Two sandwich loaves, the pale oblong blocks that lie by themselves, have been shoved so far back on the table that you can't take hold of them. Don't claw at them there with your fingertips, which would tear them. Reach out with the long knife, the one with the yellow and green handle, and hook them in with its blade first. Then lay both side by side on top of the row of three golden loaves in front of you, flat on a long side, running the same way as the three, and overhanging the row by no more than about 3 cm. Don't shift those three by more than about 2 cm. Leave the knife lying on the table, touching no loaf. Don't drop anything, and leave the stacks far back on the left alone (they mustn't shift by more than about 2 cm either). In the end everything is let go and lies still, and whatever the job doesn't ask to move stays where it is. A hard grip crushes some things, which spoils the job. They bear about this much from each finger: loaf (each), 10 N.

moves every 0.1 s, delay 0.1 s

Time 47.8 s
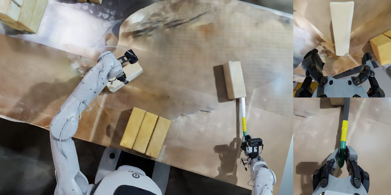C586 R645823215493561579600500509017e608723136 L463790300505600505558501419120e414719234

R494499499
R496499500
R497500500
R498500500
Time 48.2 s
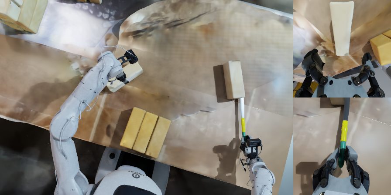C586 R644823214493561579600500509017e608723135 L463790300505600505558501419120e415719234

R498499501
R498499501
hold
hold
hold
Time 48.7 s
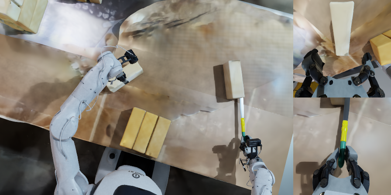C586 R644823214492561579600500509017e608724136 L463790300505600505558501419120e415719234

hold
R515500501500496500490
R529501503499493500490
R526502501500497499490
R515504513500499499490
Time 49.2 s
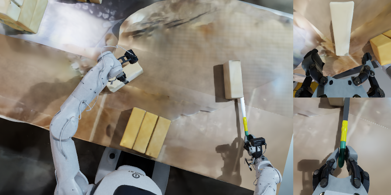C586 R650822216487561578599501516017e608729140 L463790300505600505558501419120e415719234

R509503526499498500490
R507500526
R502503525
R499504529
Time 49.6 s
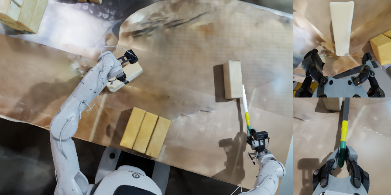C586 R652823225485562577598501518017e607734148 L463790300505600505558501419120e415719234

R496500531
R497500530
R498501532
R497501530
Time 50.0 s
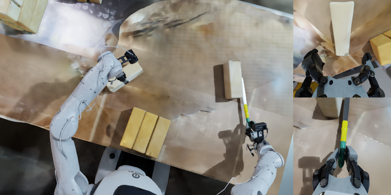C586 R650822239485562577598501518017e605737156 L463790300505600505558501419120e415719234

R490502519500498499490
R483502511500496499490
R483499505501492500490
R486499500500489500490
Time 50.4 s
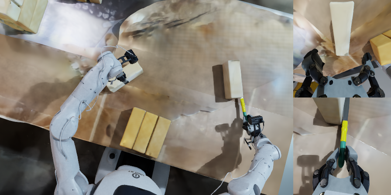C586 R644823245480561576597501525017e603738160 L463790300505600505558501419120e415719234

R483501493500491500490
R476501488500492500490
R470501483500494501490
R470500482500496501490
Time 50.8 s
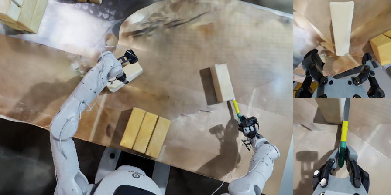C586 R635823241471562573593499537017e604734158 L463790300505600505558501419120e415719234

R469499482500496501490
R469498482500496501490e506482474
R469498481500496501490e506486473
R469498481500496501490
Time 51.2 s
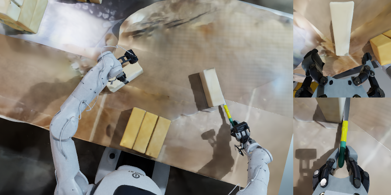C586 R623823233467562571590500543017e606726150 L463790300505600505558501419120e415719234

R470498481500495501490
R470499480500495501490
R472500481501496501490
R475500482500496501490
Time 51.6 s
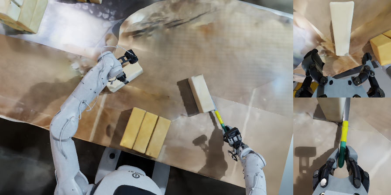C586 R611823225461562569587500549017e607722142 L463790300505600505558501419120e415719234

R485500489
R502501499
R513503505
R512503505
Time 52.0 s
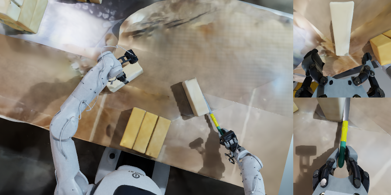C586 R609823223459562567586501551017e607721141 L463790300505600505558501419120e415719234

R511503504
R511503504
R511503505
R509502504
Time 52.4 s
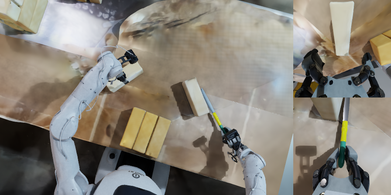C586 R613824225459562567586501551017e607724143 L463790300505600505558501419120e415719234

R508501504
R507501503
R506501503
R507501503
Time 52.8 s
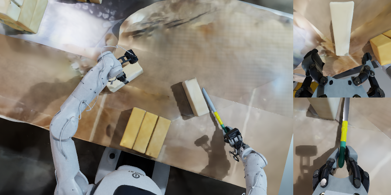C586 R615825226459562567586501551017e607725145 L463790300505600505558501419120e415719234

R507501504
R505501502
R502500501
hold
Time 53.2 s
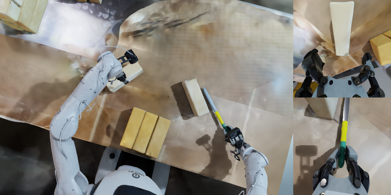C586 R616825226459562567586501551017e607726146 L463790300505600505558501419120e415719234

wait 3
R501504500
R501507500500500499490
R501508500
R500504501
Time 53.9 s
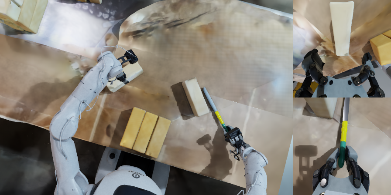C586 R617827227460562567586500551017e607727146 L463790300505600505558501419120e415719234

R500504500499499499490
R500505500
R500506500
R500506500
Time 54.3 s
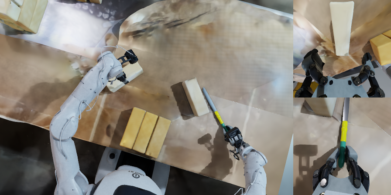C586 R617829227460563567586500551017e607728148 L463790300505600505558501419120e415719234

R500503500499500499530
R500501500499500499530
R499501500500500500524
R500501499500500500506
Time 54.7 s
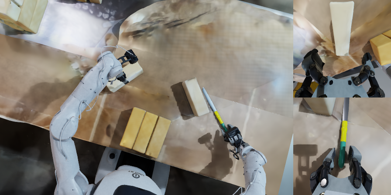C586 R617829227460563567586500551042e607728148 L463790300505600505558501419120e415719234

hold
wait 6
R500486500
R500472500
R496457507501500500510
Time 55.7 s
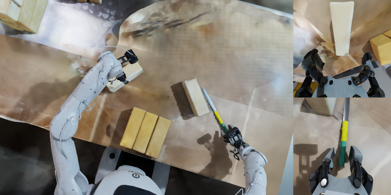C586 R617825226460564566586500551045e606724146 L463790300505600505558501419120e415719234

R491449511501500500510
R486446517501500500516
R484447519501500500511
R479452522498500499517
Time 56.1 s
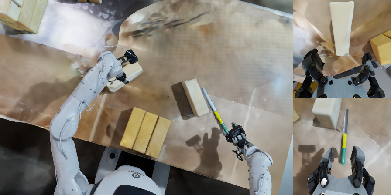C586 R612805231461564566586501551064e603711143 L463790300505600505558501419120e415719234

R476457525495500497512
R474470526492501495516
R474483525490502494511e477474524
R478491519491500495506e482484520
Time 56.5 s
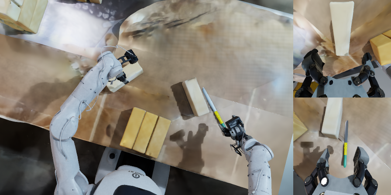C586 R603793241467574559588501548083e594698149 L463790300505600505558501419120e415719234

R477494521490501495509
R476499524487503494508
R480498519492500495505
R482500517491500495508
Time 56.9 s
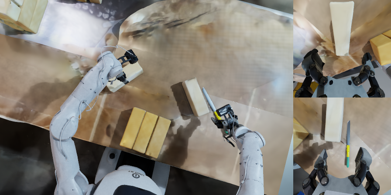C586 R594791249474583549589501546092e584692160 L463790300505600505558501419120e415719234

R479500521487503494507
R480497520492501495505e482500522
R481499519491501495508e484504522
R478500522487503495508
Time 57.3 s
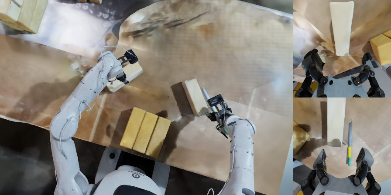C586 R589791255483592535591502541101e576691170 L463790300505600505558501419120e415719234

R479498521492500496505
R483500518493500496508
R484500517491502495507
R479499521492501496505
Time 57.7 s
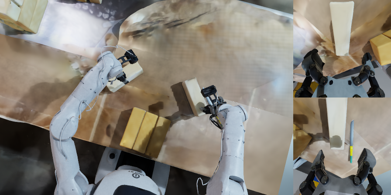C586 R581790262490597522592500538111e568695180 L463790300505600505558501419120e415719234

R488500512495501498500
R490501510496501498508
R490500509496501498508
R487500511496500499505
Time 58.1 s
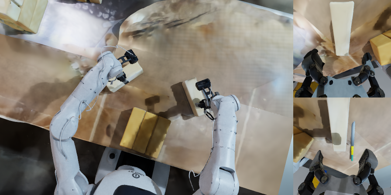C586 R577790266495599514593500537119e563699186 L463790300505600505558501419120e415719234

R491501509497500499500
R492501508498500499500
R493501506498500499500
R493501506498500499500
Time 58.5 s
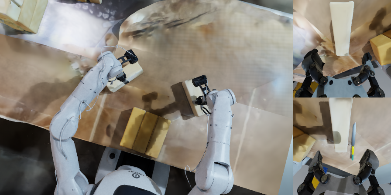C586 R575790268497599510593499536119e561703189 L463790300505600505558501419120e415719234

R493501505498501499500
R493501505498501500500
R493500505
R495501504
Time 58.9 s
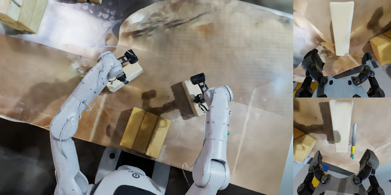C586 R573790270498600507594499535119e559706192 L463790300505600505558501419120e415719234

R497501502
R498501501
R497501501
R497501501
R498500500
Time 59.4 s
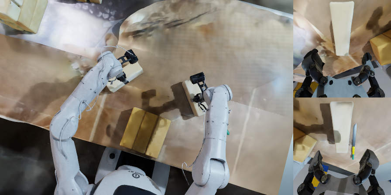C586 R572790271498600507594499535119e559707192 L463790300505600505558501419120e415719234

hold
hold
R499513502499500499500
R498527503
R498537502
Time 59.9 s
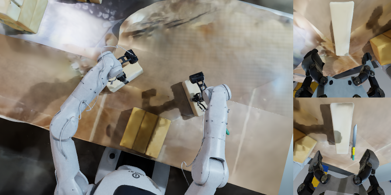C586 R571795272498600507594499535119e559709193 L463790300505600505558501419120e415719234

R500536501
R500533501
R501521500
R502517499499500500479
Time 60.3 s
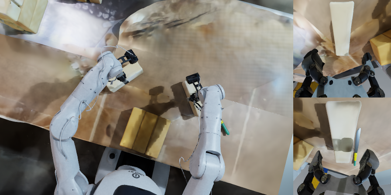C586 R570806272498600507594500535119e558715196 L463790300505600505558501419120e415719234

R502516500500500499479
R502517499499500499487
R502514499
R502511499
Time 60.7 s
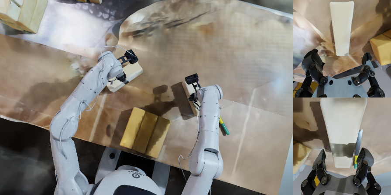C586 R571813272498600506594500535100e558720197 L463790300505600505558501419120e415719234

R501509499
R502507499
R502507499
R502506500
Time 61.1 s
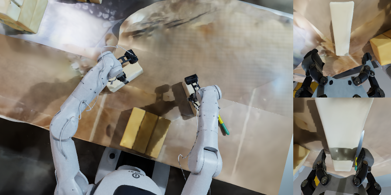C586 R570815272498600506594500535100e558722198 L463790300505600505558501419120e415719234

R502506500
R502506500
R502504500
R502502500
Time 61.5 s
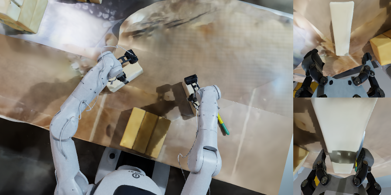C586 R570818272498600506594500535100e558723198 L463790300505600505558501419120e415719234

R502500500
R502500499
R502500499
hold
hold
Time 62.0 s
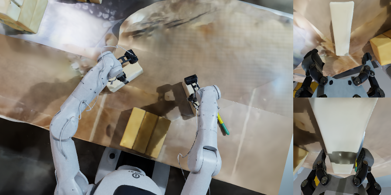C586 R571818272498600506594499535100e558723198 L463790300505600505558501419120e415719234

hold
R500500500500500500495
R500500500500500500495
R500500500500500500494
R500500500500500500494
R500500500500500500494
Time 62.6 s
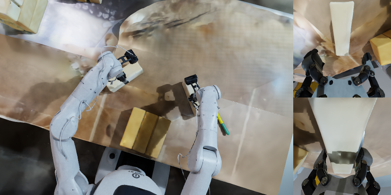C586 R571818272498600506594499535093e558723198 L463790300505600505558501419120e415719234

R500500500500500500494
R500500500500500500494
R500500500500500500494
R500500500500500500494
